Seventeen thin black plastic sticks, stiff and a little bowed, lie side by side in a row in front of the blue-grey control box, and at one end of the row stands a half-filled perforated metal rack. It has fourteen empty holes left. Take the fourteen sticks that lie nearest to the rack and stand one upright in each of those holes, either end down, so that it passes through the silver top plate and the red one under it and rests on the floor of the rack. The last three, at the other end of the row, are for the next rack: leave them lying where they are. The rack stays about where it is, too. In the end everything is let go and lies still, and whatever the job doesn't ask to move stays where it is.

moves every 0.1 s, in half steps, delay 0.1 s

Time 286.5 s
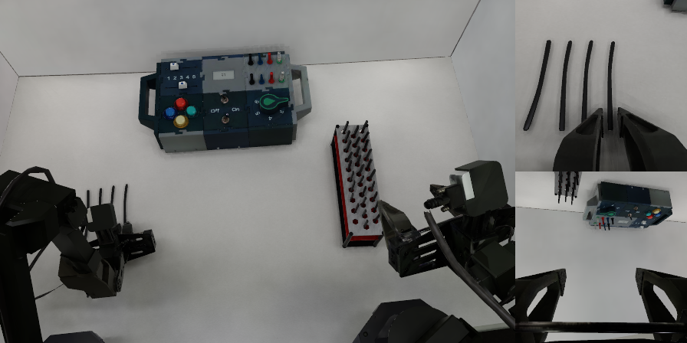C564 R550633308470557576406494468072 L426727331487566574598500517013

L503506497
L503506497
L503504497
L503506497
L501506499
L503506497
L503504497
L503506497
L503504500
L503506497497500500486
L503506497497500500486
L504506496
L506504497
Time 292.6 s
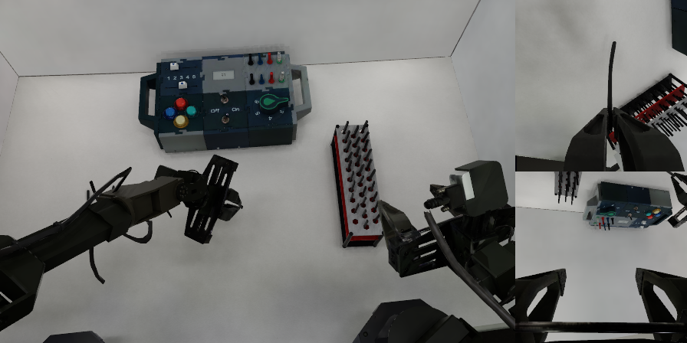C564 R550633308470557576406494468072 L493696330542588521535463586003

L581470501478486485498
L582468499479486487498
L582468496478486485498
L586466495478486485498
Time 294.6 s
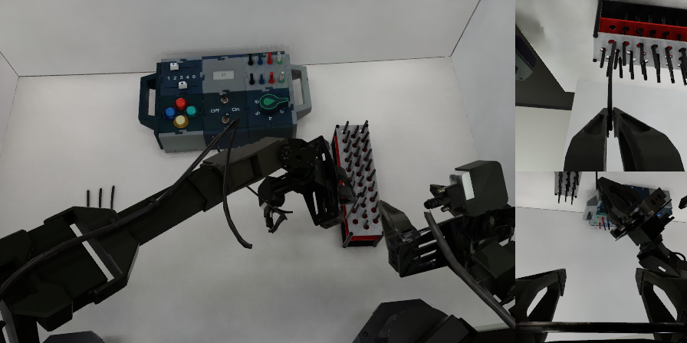C564 R550633308470557576406494468072 L543678326565576497493510599003

L527492505496496493498
L528494504494496494498
L523490503497498494498
L517488503
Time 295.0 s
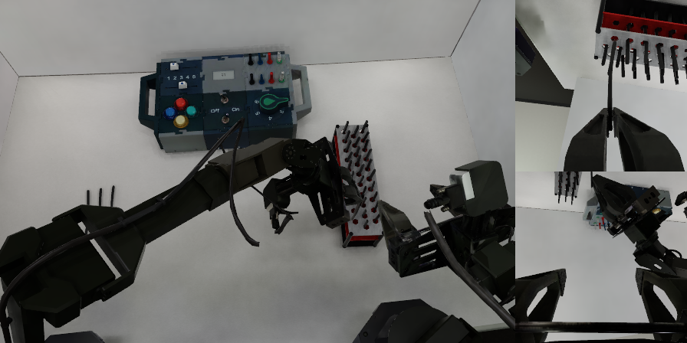C564 R550633308470557576406494468072 L545679326566575496491513599003

L513486505
L510486504
L511486506
L511486506
L508488503
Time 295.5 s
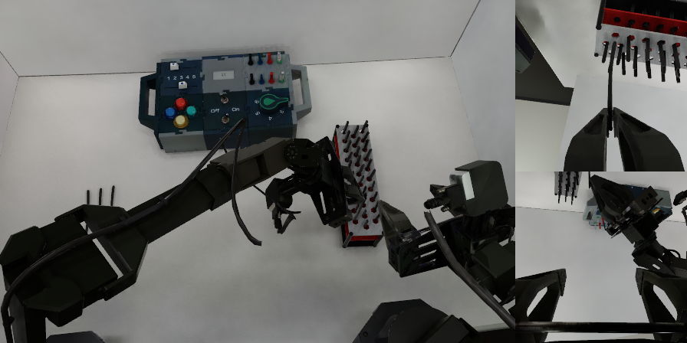C564 R550633308470557576406494468072 L546678326567574497491513599003

L504494502
L503496497
hold
hold
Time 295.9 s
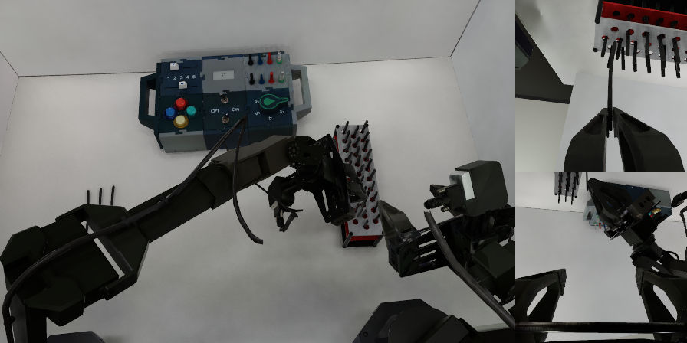C564 R550633308470557576406494468072 L547677326568574496491513599003

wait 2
L500506500
L500516500
L499516501
L497520500
L496522498499500501498
L494524497
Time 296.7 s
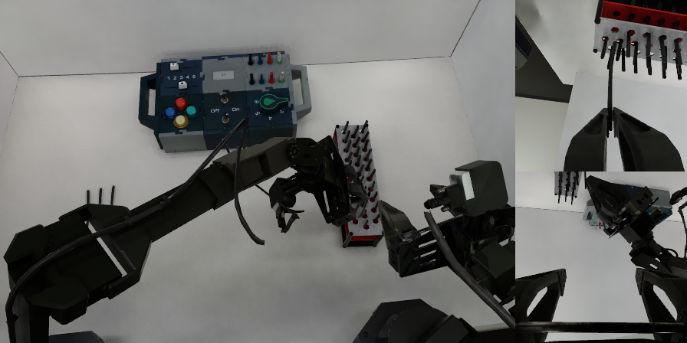C564 R550633308470557576406494468072 L547678327568573497491513599003

L494520497
L494516497
L494512497
L493510498
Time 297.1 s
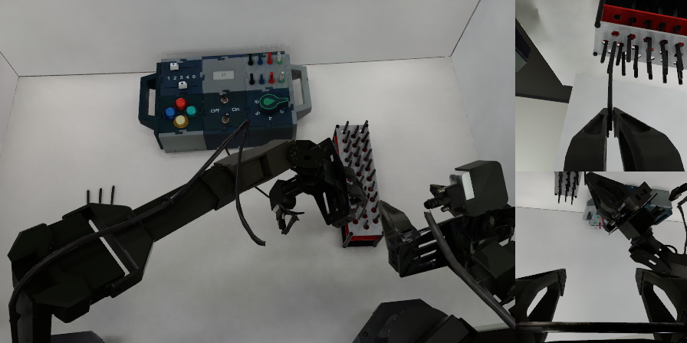C564 R550633308470557576406494468072 L547680327568573496490514599003

L494510497
L494508497
L496506498
L497504497
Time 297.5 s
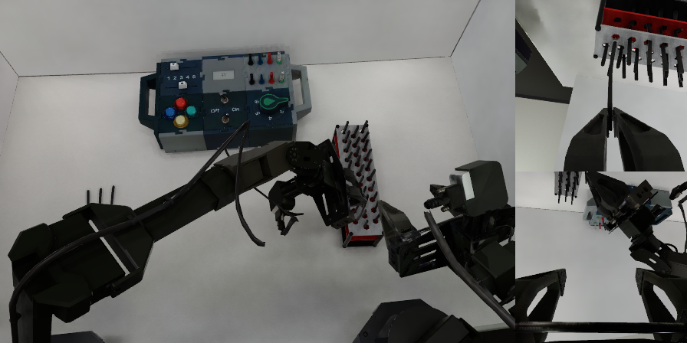C564 R550633308470557576406494468072 L547681326568574496491514599003

hold
hold
hold
hold
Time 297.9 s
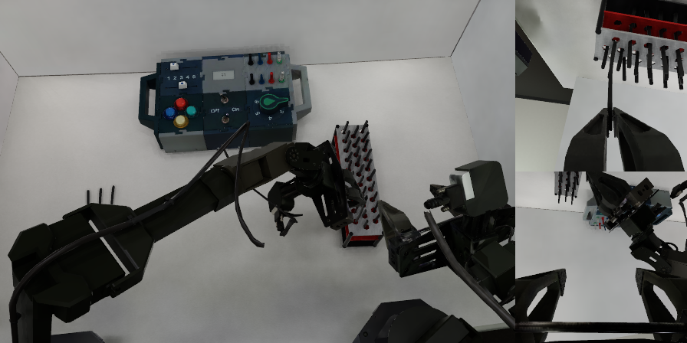C564 R550633308470557576406494468072 L547681326567574496491514599003

L499504501
L500506500
L501510501
L501514501
L500518500
L500514500
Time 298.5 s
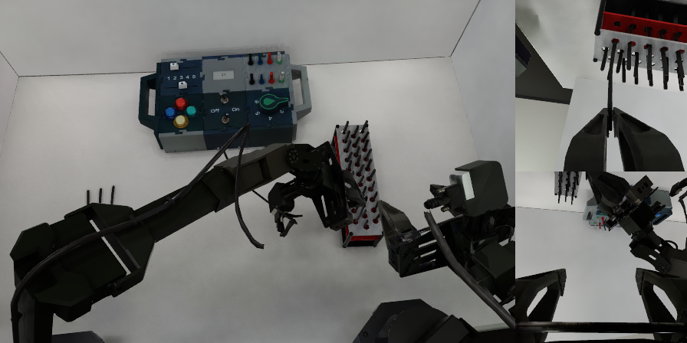C564 R550633308470557576406494468072 L547683326568574496491514599003

L499508499
L500504500
L499504501
hold
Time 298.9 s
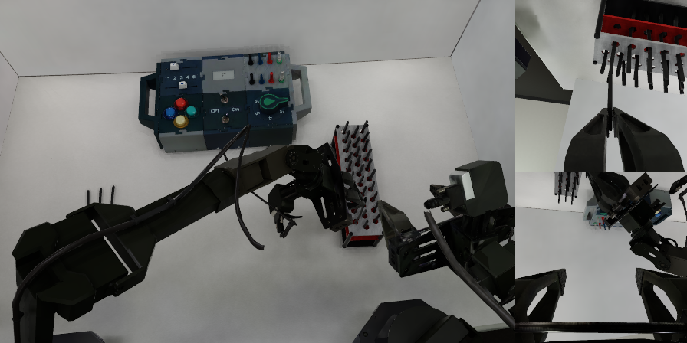C564 R550633308470557576406494468072 L547684326567574496491514599003

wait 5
L500510500
L499522501
L499528501
L500528500
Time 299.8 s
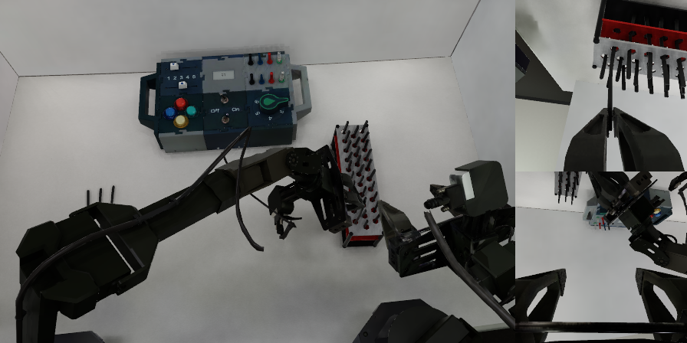C564 R550633308470557576406494468072 L547687326567574496491514599003

L500528500
L500530500
L500534503
L500536500
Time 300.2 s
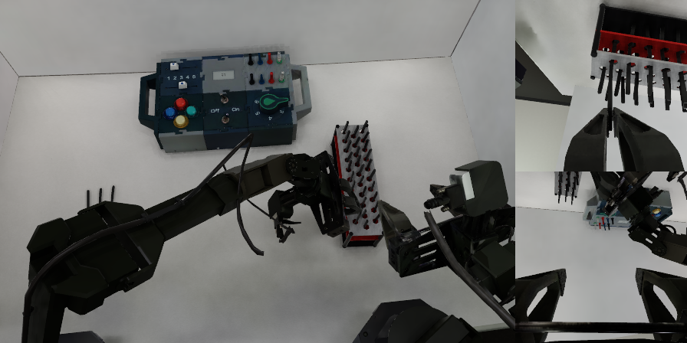C564 R550633308470557576406494468072 L547692326567574496492514599003

L500526500
L500522500
L500518500
L499520501
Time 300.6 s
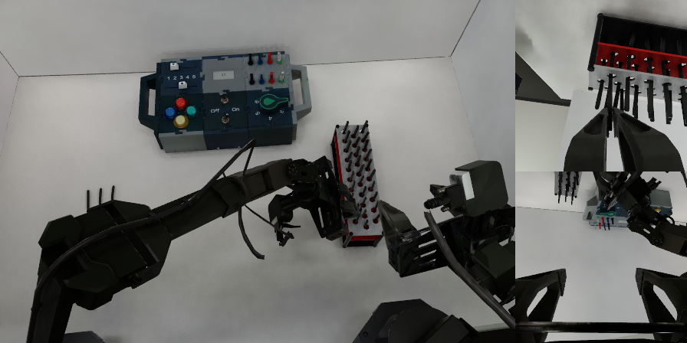C564 R550633308470557576406494468072 L547697326567574496491514599003

L500518500
L499514501
L499512501
L499514501
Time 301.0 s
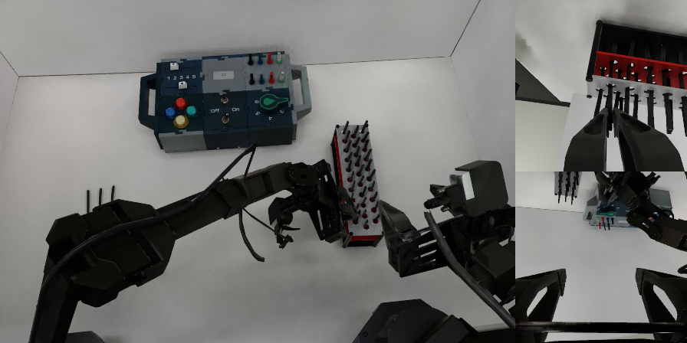C564 R550633308470557576406494468072 L547699326568574496491514599003

L500516500
L499510499
L499504501
hold
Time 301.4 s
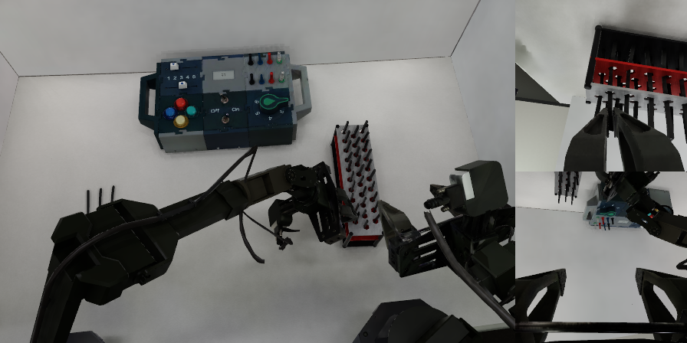C564 R550633308470557576406494468072 L547701326568574496491514599003

hold
L500502500500500500514
L499500501500500500507
hold
hold
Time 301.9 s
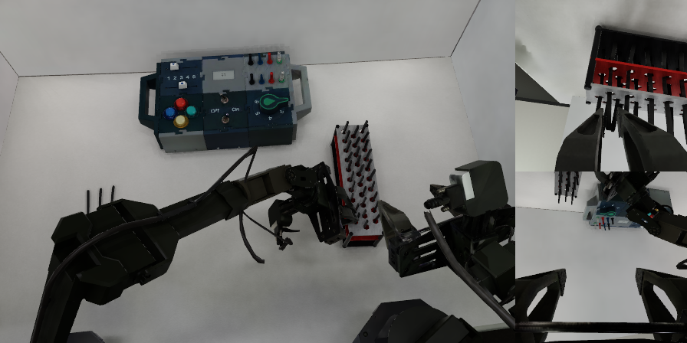C564 R550633308470557576406494468072 L547701326568574496491514599009

L496492498500500500505
L490486498500500500505
L476466498
L467442501
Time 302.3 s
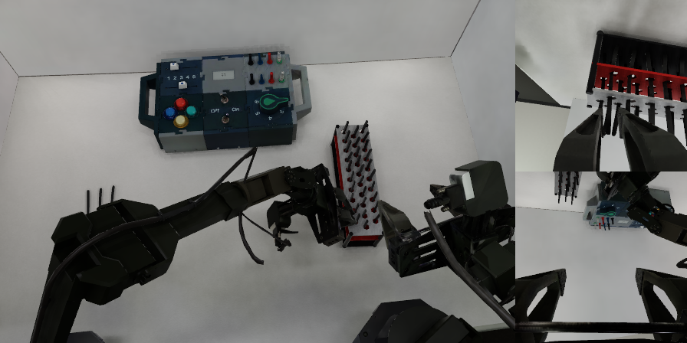C564 R550633308470557576406494468072 L545702325566575495492515599013

L456416503
L452408502
L450402500
L449404499
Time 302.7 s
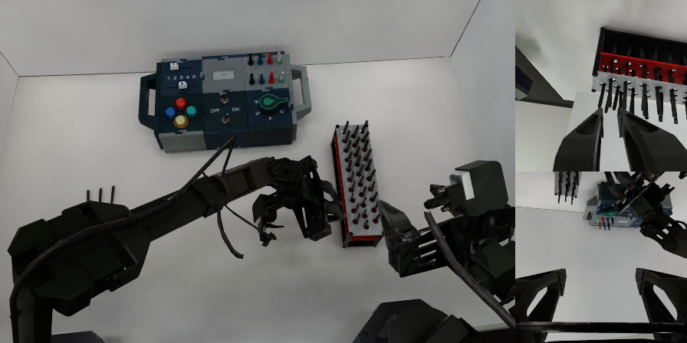C564 R550633308470557576406494468072 L537690325567574495491514599013

L462424498
L472444499
L486468500
L493480501
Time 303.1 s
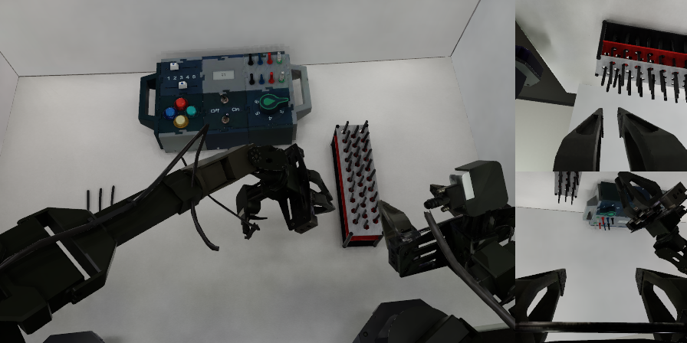C564 R550633308470557576406494468072 L532681324567574495492514599013

L496486501
L497484503
L497486503
L497486503
L499488501
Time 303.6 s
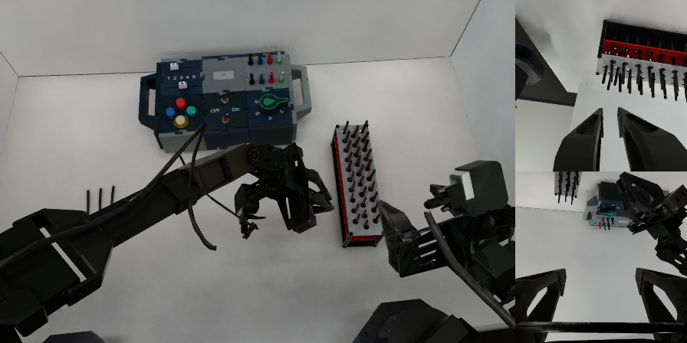C564 R550633308470557576406494468072 L532680324567574495492514599013

L499492501
hold
hold
hold
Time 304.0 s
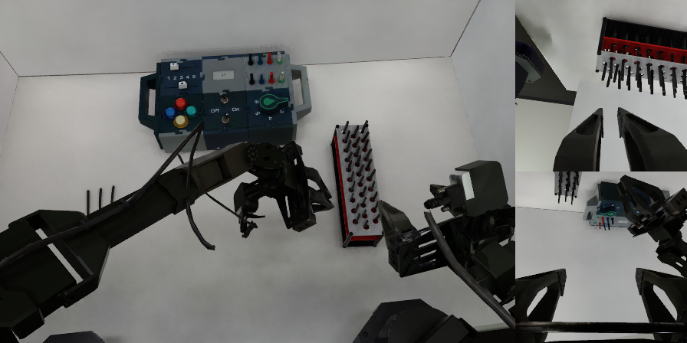C564 R550633308470557576406494468072 L532679324567574496491514599013

hold
hold
hold
hold
